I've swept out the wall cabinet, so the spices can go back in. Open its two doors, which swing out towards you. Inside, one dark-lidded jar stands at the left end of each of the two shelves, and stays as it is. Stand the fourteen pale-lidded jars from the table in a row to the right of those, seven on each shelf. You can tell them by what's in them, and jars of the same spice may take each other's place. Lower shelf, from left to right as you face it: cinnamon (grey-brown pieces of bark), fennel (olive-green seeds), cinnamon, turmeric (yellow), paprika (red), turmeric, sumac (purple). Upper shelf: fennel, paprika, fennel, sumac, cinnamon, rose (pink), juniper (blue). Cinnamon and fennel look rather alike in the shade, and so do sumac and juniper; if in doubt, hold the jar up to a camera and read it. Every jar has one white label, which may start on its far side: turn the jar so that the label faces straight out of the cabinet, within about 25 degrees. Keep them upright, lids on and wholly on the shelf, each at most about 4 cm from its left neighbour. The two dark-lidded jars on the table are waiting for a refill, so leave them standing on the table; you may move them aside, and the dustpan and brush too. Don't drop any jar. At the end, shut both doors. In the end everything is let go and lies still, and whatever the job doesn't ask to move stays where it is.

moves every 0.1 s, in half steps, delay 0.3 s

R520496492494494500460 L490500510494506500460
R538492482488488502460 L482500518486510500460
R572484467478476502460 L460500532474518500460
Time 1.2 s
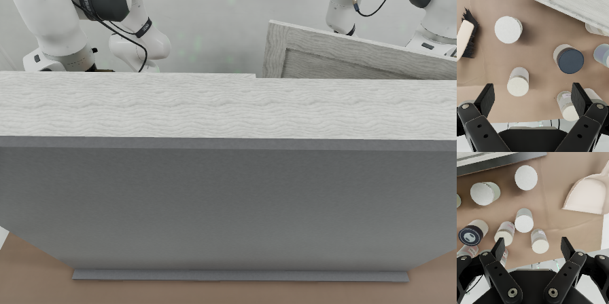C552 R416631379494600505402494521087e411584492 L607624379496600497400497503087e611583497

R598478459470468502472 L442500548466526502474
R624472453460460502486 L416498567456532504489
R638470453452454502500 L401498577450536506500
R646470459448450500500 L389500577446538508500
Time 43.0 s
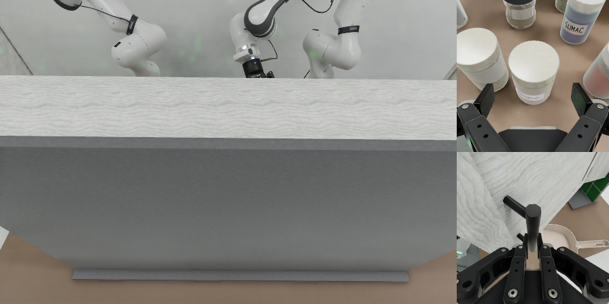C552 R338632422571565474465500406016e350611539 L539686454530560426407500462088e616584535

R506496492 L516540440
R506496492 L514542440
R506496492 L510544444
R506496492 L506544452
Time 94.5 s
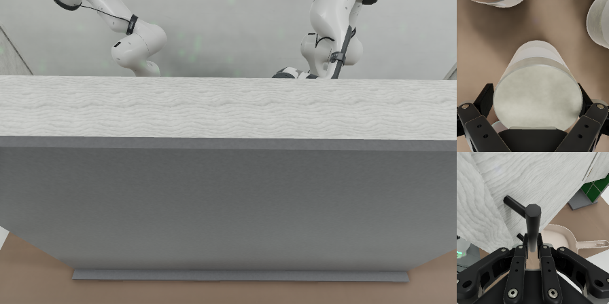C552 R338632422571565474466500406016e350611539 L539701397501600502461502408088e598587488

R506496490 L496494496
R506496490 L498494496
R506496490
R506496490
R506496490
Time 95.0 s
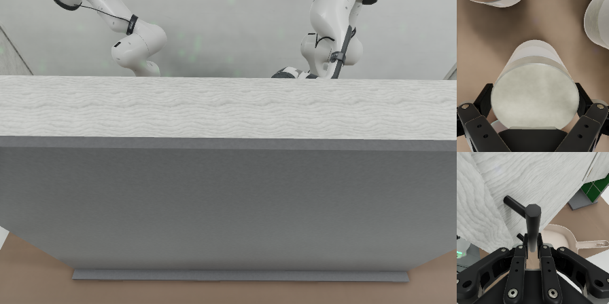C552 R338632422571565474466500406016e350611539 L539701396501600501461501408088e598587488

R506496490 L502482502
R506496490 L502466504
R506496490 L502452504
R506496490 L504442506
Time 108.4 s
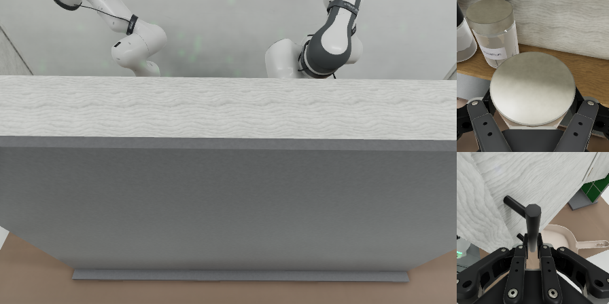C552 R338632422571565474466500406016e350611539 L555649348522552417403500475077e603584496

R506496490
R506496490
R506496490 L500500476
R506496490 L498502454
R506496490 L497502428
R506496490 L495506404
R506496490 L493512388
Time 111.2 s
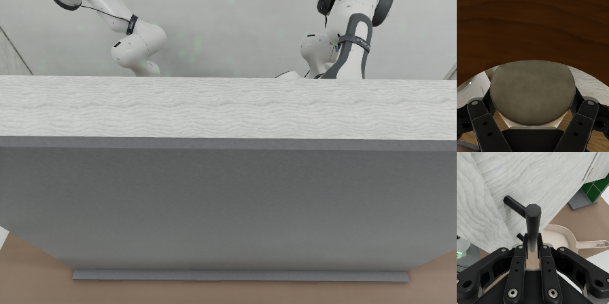C552 R338632422571565474466500406016e350611539 L555652318522552418403500474077e599595470

R506496490500500498520 L502504506500500500514
R506496490500500498520 L502504506500500500511
R506496490500500498520 L502504506500500500511
R500500492502502500513 L502504506500498500507
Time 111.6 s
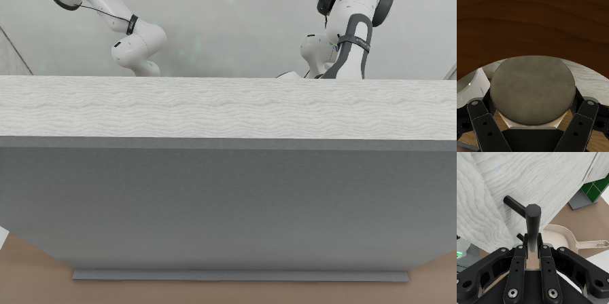C552 R338632422571565474466500406016e350611539 L555652318522552417403500475077e599596470

R492504496 L500504506
R488504500 L500502506
R486504504 L500500506
R486506504 L500498504
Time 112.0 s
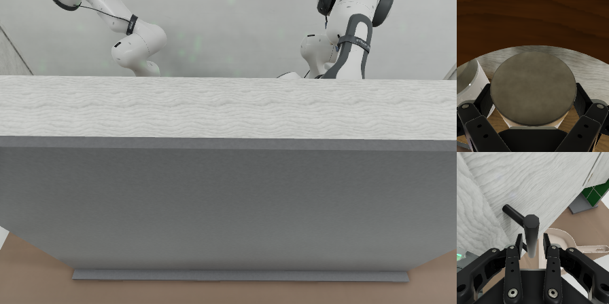C552 R340631420573564474467499406036e349611538 L555652317522552417403501475088e599596470

R486506504 L500498504
R488504504 L500498504
R490504504 L500498504
R492502502 L500498504
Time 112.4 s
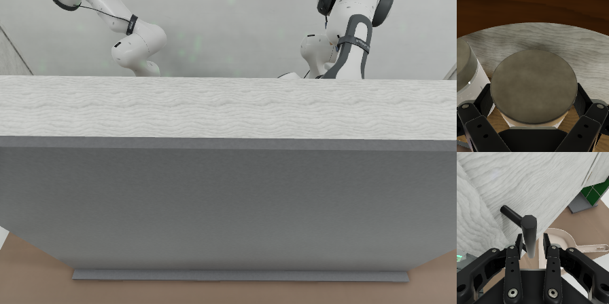C552 R340631420573564474466500406036e349611538 L555653318522552417403501475088e599596470

R496502502 L500498504
L502498504
R482484506 L502498504
R466466512 L504496504
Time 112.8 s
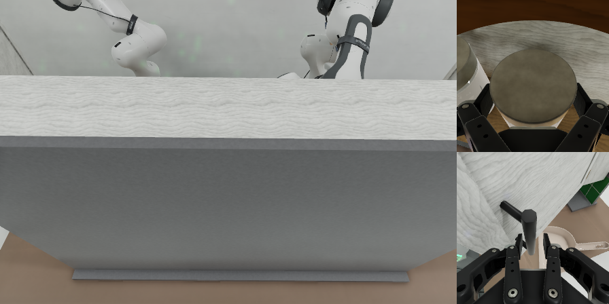C552 R339632421572564473465500406036e349611538 L555653318522552417403500475088e599595470

R450454528500498498500 L502492512
R440448538 L502486520
R454470554498498494500 L498482530
R472490562498498490500 L496478536
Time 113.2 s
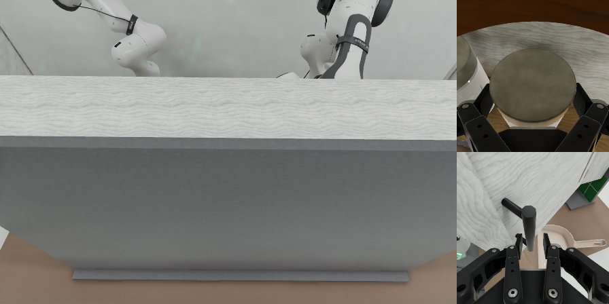C552 R336629422571564472464500407036e349611538 L555652318522552417403501475088e599595470

R499522590494498486500 L494478542
R517546616492498482500 L492478546
R543564642490498482500 L486468562
R565570656488496482500 L483460578
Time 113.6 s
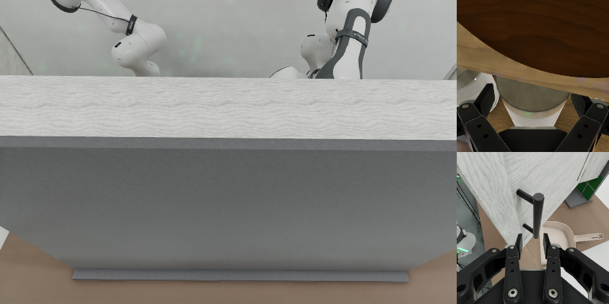C552 R328625429572563471463501407036e348613539 L555650321522551417403501475088e599593473

R591566649490494488500 L489456594508500504500
R607564637490492494500 L497458608514500506500
R623554603496488504500 L527472612524502506500
R631548577500484512500 L551486614532502506500
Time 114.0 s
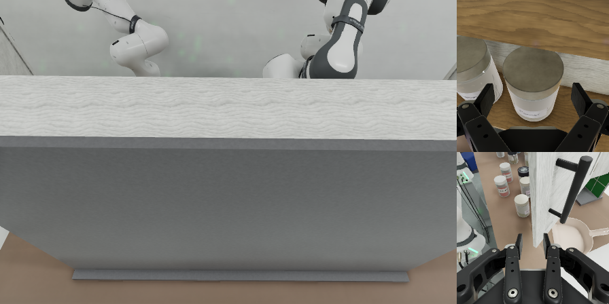C552 R329635449577556469461503408036e353618555 L552644329522550416403501475088e600590480

R644536539506478526500 L581500621540504508500
R652528511508474536500 L601506627546506510500
R656538479512476548500 L613510633546510510500
R656552455514478554500 L617508639544510510500
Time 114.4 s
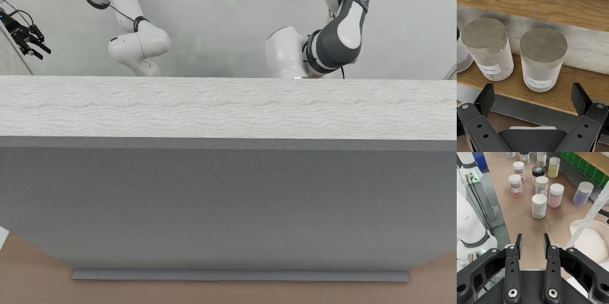C552 R346641467577558472465501406036e366623573 L556640347520562424404500474088e604584496

R650580437516484558500 L613510641540512510500
R639604427518488558500 L607512643536514510500
R623626421518492558500 L601514641532518510500
R611640417520494556500 L597516639528520510500
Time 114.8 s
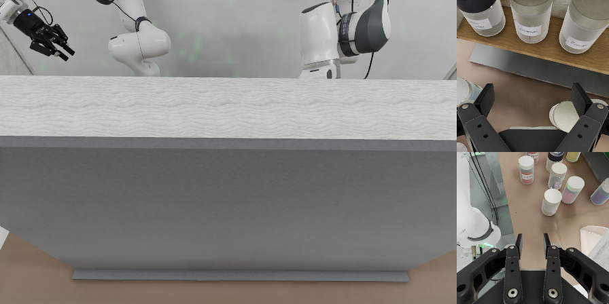C552 R365643463564575482476498403036e373621576 L572642363517577439403501475088e608582511

R599648413520496556500 L595516635522522510500
R589652409522496556500 L593516633516522510500
R577652413524498552500 L593518631510524510500
R567652416524500550500 L593520631504526510500
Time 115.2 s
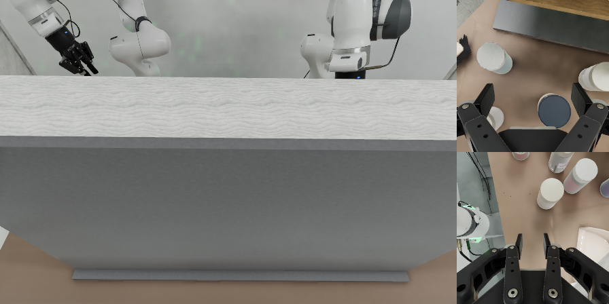C552 R386657448535593487480494402036e377613572 L593645386513588454402504479088e617584531

R550636432524502542500 L591522627498528508500
R536622444524502536500 L589520623492530508500
R514592470520502524500 L575514603488528506500
R496566488516502514500 L567508584484524504500
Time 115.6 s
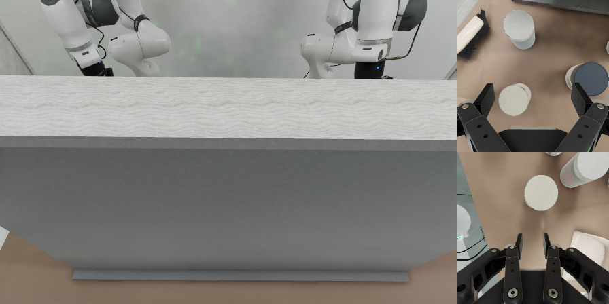C552 R397672436513599491481493402036e379602562 L608650402509591459401504486088e623589547

R486542502514502506500 L540496552486518502500
R482530508512502502500 L522488526488512500500
R484526510510502502500 L508482506490510498500
R484530512512502502500 L506478494494508498500
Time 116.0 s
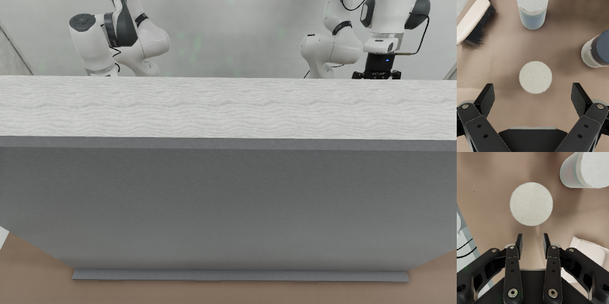C552 R403682429501600495482496402036e383592548 L620655418502590457400500496088e629601564

R484530512512502502500 L508478490494508498500
R486526510510502502500 L508476488494506498500
R492520508506500502500 L508476490494504498500
R496510504 L506480490494502500500
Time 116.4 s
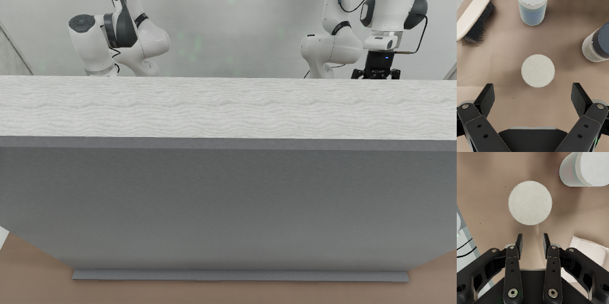C552 R402682429501600496481497402036e384591547 L621656421500590456400499498088e630606570

L504486492
L502494496
R502494500
R502494500
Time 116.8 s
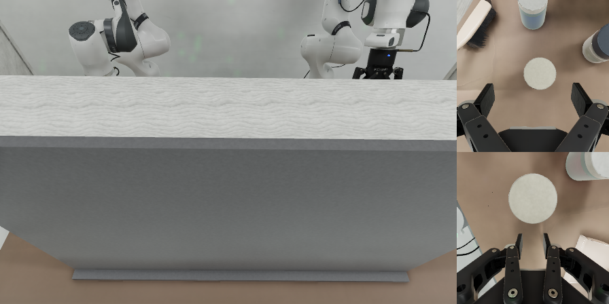C552 R400686430499600501480501402036e385589545 L622653420501589454400501500088e630606570

R502494500 L496502500
R504494500 L496502500
R504494500 L496502500
R504494500 L496502500
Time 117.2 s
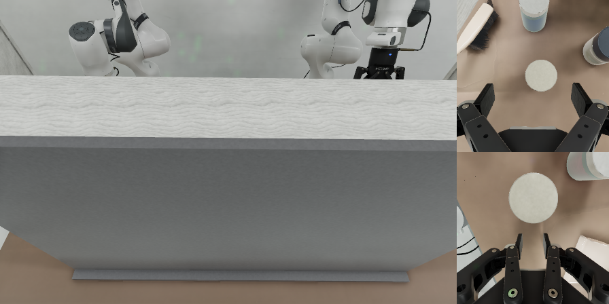C552 R400686430499600501480501402036e385589545 L623653419501588453400501500088e629606570

R504494500 L496502500
R504496500 L496502500
L496502500
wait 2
R502504502
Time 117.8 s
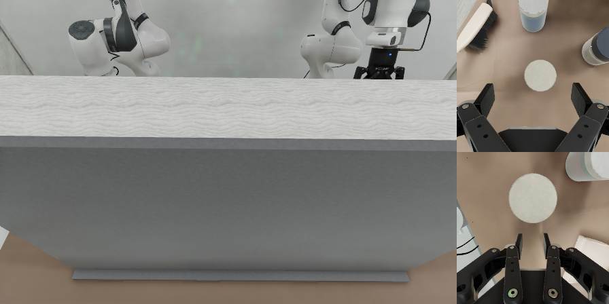C552 R400685430500600500481500402036e385590545 L622653419500588453400500500088e629606570

R502504502
R502504502
R500504502
R500504502
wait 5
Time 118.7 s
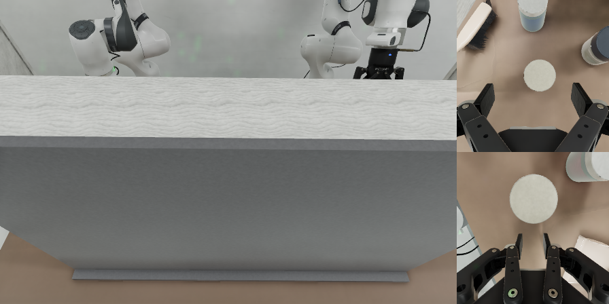C552 R400685430500600500481500402036e385590546 L622653419500588453400500500088e629606570

R502504498500500498540
R502506498500500498540
R504512498502500498540
R504516498502500500540
R506526498502500500528
R508536496502500500517
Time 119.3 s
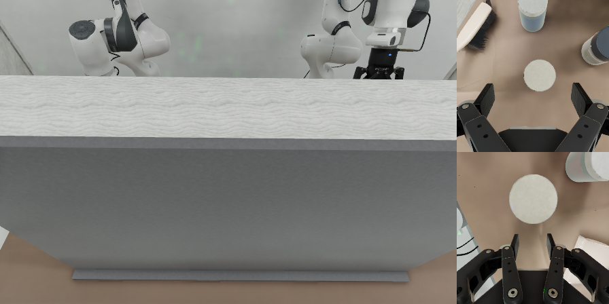C552 R401685430500600500481499402053e385590546 L622653419500588453400500500088e629606570

R514554492502502500505
R518568490
R526568486
R536560482506504502500
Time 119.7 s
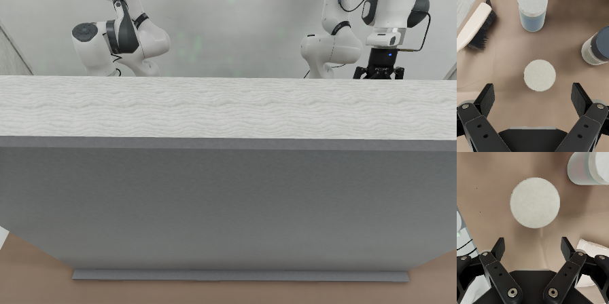C552 R402688430500600499482499402087e385590545 L622653419500588453400500500088e629606570

R542546480506504502500
R546534480506504502500
R548526482506504500500
R548522486506504500500
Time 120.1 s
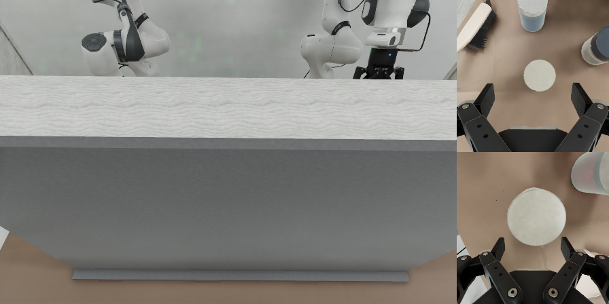C552 R406697430501600498482498402087e387588541 L622653419500588453400500500088e629606570

R536516488506504500500
R526512490506504500500
R518508492504504498500
R516506492504506498500
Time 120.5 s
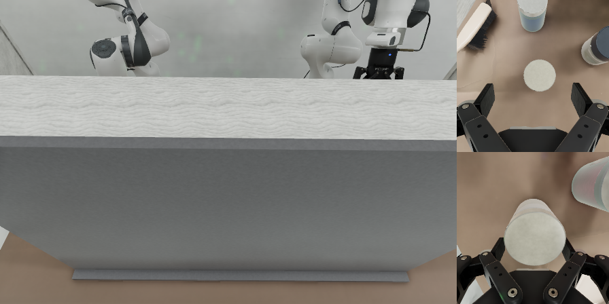C552 R411700428499600498483498401087e387586536 L622653419500588453400500500088e629606570

R514506492504506498500
R512506492504504498500
R508504492
R502500490
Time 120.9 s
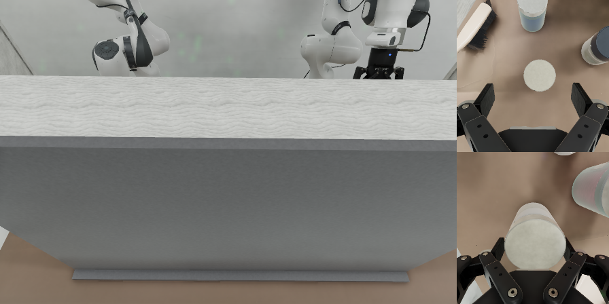C552 R413700428500600498482498402087e388585535 L622653419500588453400500500088e629606570

R500498492
R498498496
hold
hold
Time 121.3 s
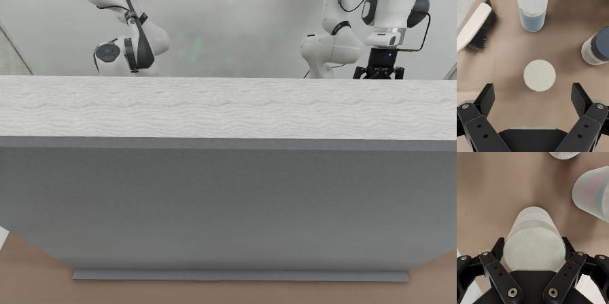C552 R414701427500600500481500402087e389585533 L622653419500588453400500500088e629606570

R500498504
R500498504
R500498504
R500498504
R500498504
R500498504
R500498504
R500498504
R500498504
R500498504
R500498504
R500498504
R500498504
R500498504
R500500504
R500502504
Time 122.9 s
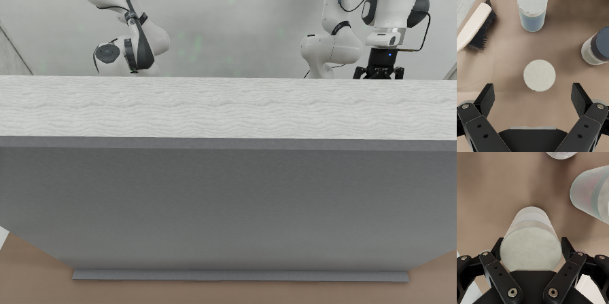C552 R414701427500600500481500402087e389584532 L622653419500588453400500500088e629606570

R500502504
hold
hold
hold
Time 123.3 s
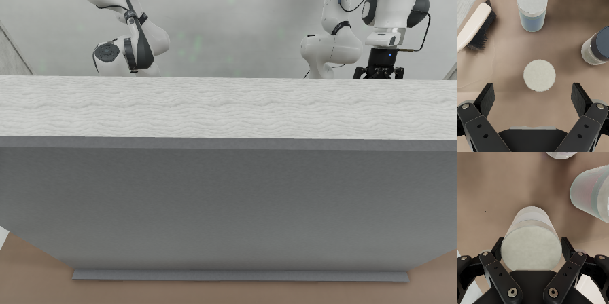C552 R414700427500600500481500402087e389585532 L622653419500588453400500500088e629606570

hold
hold
R498500498500500500460
R498500498500500500460
R500500498500500500460
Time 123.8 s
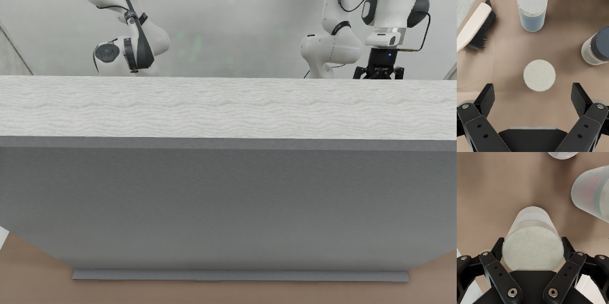C552 R414701427501600500481500402087e389585533 L622653419500588453400500500088e629606570

R500500498500500502460
R500500498500500502460
R500500498500500502460
hold
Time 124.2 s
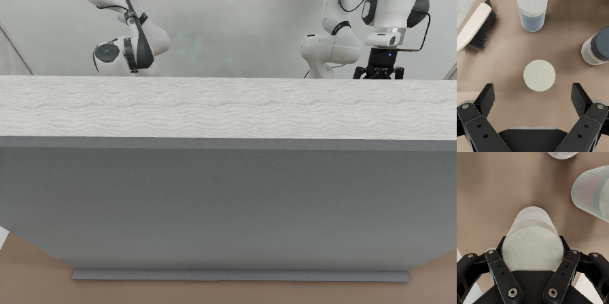C552 R414701427501600500481500402078e389585533 L622653419500588453400500500088e629606570

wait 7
R498474498
R498446498
R496406496
R498370494
R502346494496504496490
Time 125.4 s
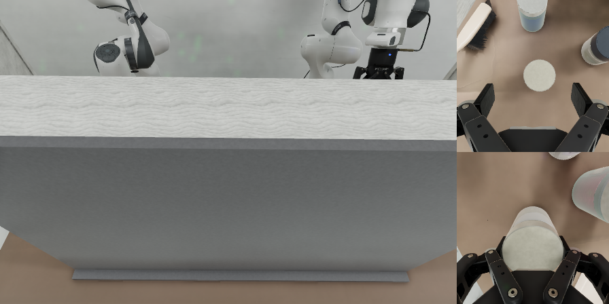C552 R414700428499600501482501402078e388585534 L622653419500588453400500500088e629606570

R508338496496504494490
R526346492496508492490
R540358488498512494490
R568386478498520494490
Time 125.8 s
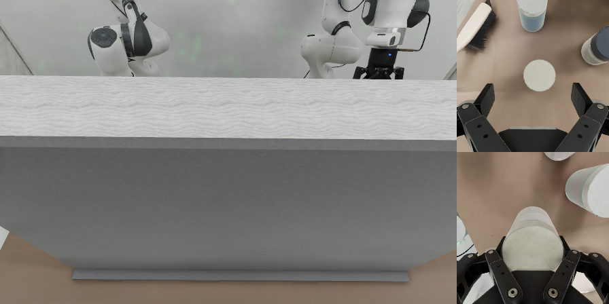C552 R413685427497600502482501402078e387586538 L622653419500588453400500500088e629606570

R590408469500528496490
R620438457502536496490
R640460445504544498490
R656476433506548500490
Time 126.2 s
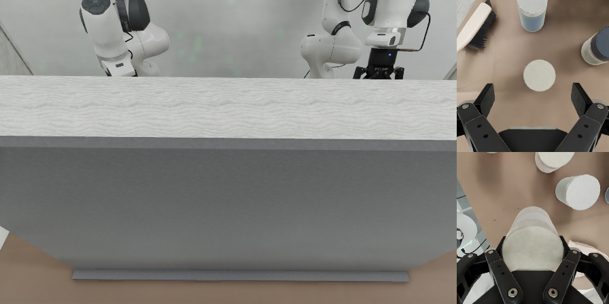C552 R420663426499600499473499404078e387587540 L622653419500588453400500500088e629606570

R663484427506550500490
R667488421506552498490
R667488417504552498490
R669492417502554496490
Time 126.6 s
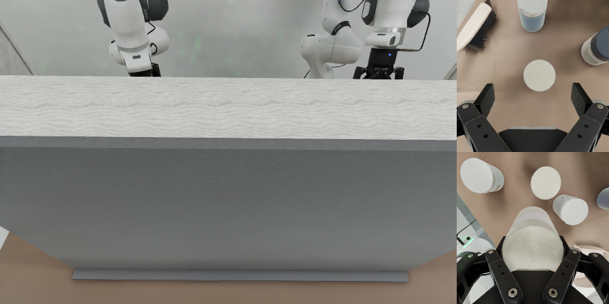C552 R441658422499600498452498412078e394584532 L622653419500588453400500500088e629606570

R669498419502556496490
R671508421502558494490
R671516423502558494490
R671530425502560494490
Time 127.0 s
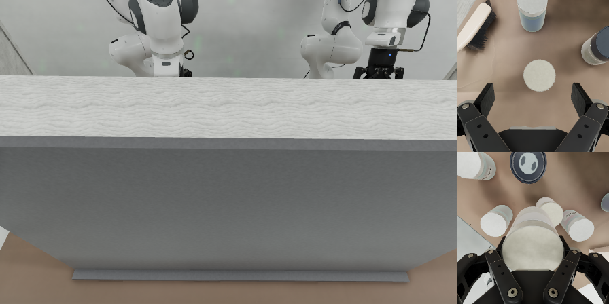C552 R462657416498600499433498426078e404581520 L622653419500588453400500500088e629606570

R671540427502562494490
R670556429502562494490
R668566433502564494490
R662580435500564494490
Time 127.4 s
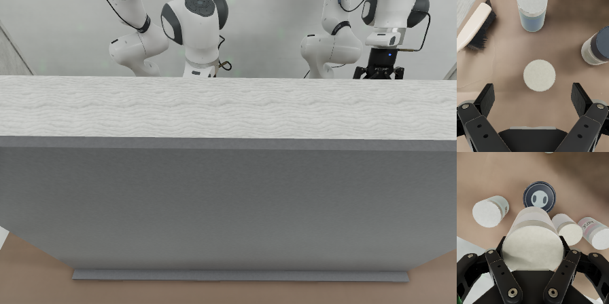C552 R486659409498600500414498449078e417581505 L622653419500588453400500500088e629606570

R656588437500564496490
R646600441500564496490
R638606443498562498490
R620606445496556498490
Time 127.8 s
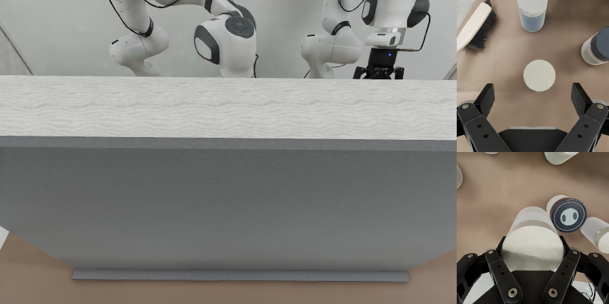C552 R509669404499600501402499480078e429587491 L622653419500588453400500500088e629606570

R606604449496552498490
R580586451494542500490
R560570454494532500490
R536540456494520500490
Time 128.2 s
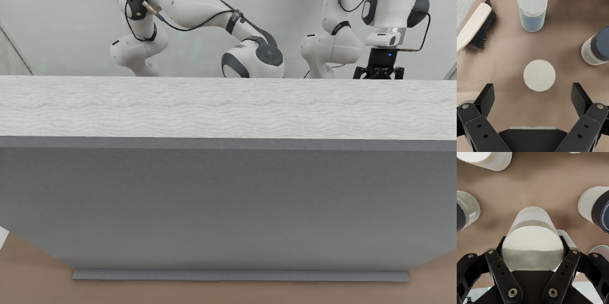C552 R529685402500600503401500511078e441596480 L622653419500588453400500500088e629606570

R518518456492512500490
R506504460492506500490
R502500462492504500490
R500502466492502500490
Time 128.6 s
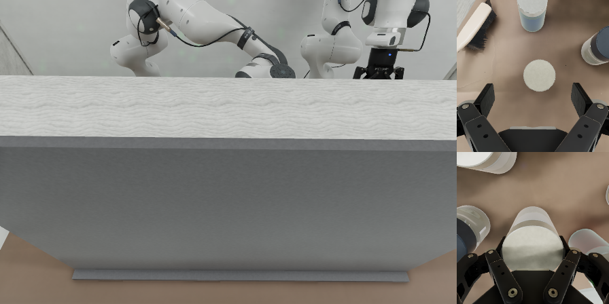C552 R538696401500600504403499526078e448603475 L622653419500588453400500500088e629606570

R498504468492502502490
R500506472494502502490
R502508480
R506508490
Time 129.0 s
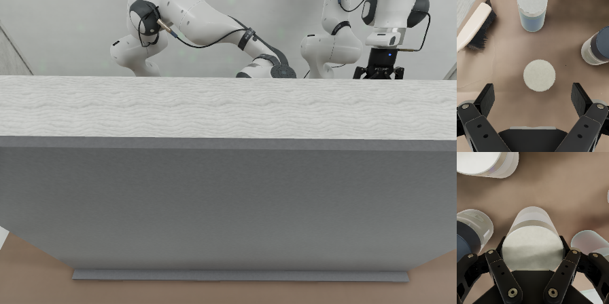C552 R538695399500600503404500528078e449604474 L622653419500588453400500500088e629606570

R504504496
R502500500
hold
R498496500
